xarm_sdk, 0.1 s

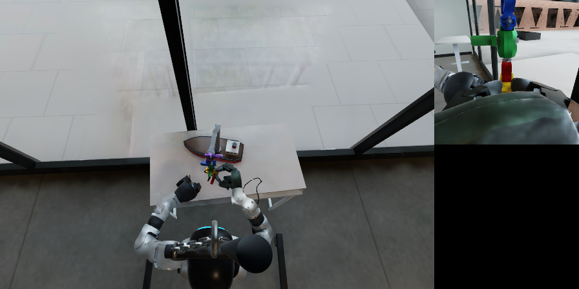R 306 -20 206, 35 94 -3, 94 -35 -2, 10, tips -28 78 129, -22 89 127, -57 44 58. L 297 105 71, 59 -4 -81, 12 -98 14, 10, tips 21 70 119, 21 82 123, 50 34 46. Camera 26 -8 1100, 42 -2 -91, -2 -100 1
right.set_servo_cartesian([306.1, -20.4, 206.4, -148.0, -88.3, 37.4])
right.set_gripper_position(87)
right.move_thumb(-27.7, 77.9, 129.3)
right.move_index(-22.5, 89.3, 127.0)
right.move_middle(-57.2, 43.9, 57.7)
left.set_servo_cartesian([296.5, 105.3, 71.2, 170.3, -35.0, 12.3])
left.set_gripper_position(90)
left.move_thumb(20.7, 69.7, 119.2)
left.move_index(20.6, 82.4, 122.8)
left.move_middle(49.7, 34.2, 46.3)

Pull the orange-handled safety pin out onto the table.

right.set_servo_cartesian([306.2, -20.4, 206.6, -148.3, -88.3, 37.7])
right.set_gripper_position(0)
right.move_thumb(-27.8, 77.7, 129.4)
right.move_index(-22.6, 89.8, 127.2)
left.set_servo_cartesian([303.6, 110.6, 46.2, 179.0, -36.5, 9.2])
left.set_gripper_position(0)
left.move_thumb(20.7, 69.5, 119.3)
left.move_index(20.7, 82.7, 122.9)
